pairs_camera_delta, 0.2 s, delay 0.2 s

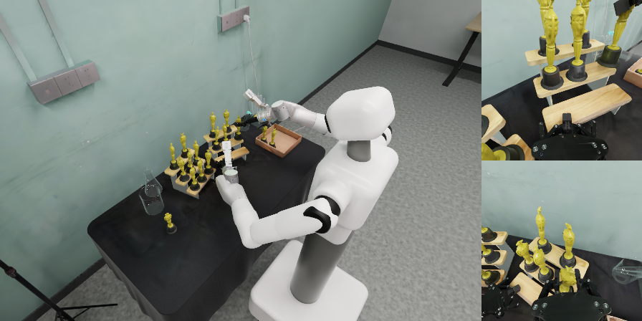R -10 -202 1498, -78 12 61, 42 -62 66, 28. L -89 -2 1510, -19 -36 91, 98 -13 15, 0. Camera 1115, 0 -72 -69

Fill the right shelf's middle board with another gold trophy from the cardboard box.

R: position x=-10 y=+5 z=+2 rotation rx=-0.1 ry=-0.6 rz=+0.0 grip=-28
